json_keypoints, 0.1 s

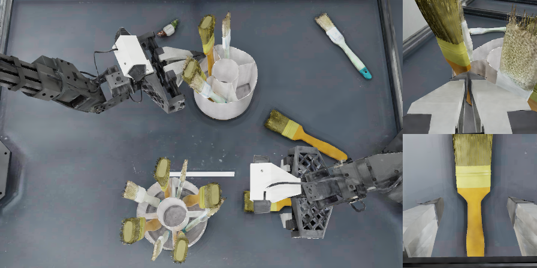R -51 -161 54, 0 24 -97, 100 -3 0, 58. L 204 3 110, 41 -90 -12, -91 -42 1, 0. Camera -148 -4 822, 28 0 -96, -1 -100 0
{"right": {"points": [-51.3, -189.0, 170.1, -89.7, -159.5, 53.6, -12.0, -161.6, 53.5]}, "left": {"points": [154.6, 111.4, 124.0, 194.9, -1.2, 110.1, 213.1, 7.1, 109.9]}}

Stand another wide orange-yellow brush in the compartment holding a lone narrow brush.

{"right": {"points": [-55.3, -180.2, 162.7, -94.0, -152.1, 45.9, -16.1, -153.5, 45.7]}, "left": {"points": [149.4, 119.3, 107.6, 188.3, 7.8, 83.9, 206.5, 16.0, 83.9]}}
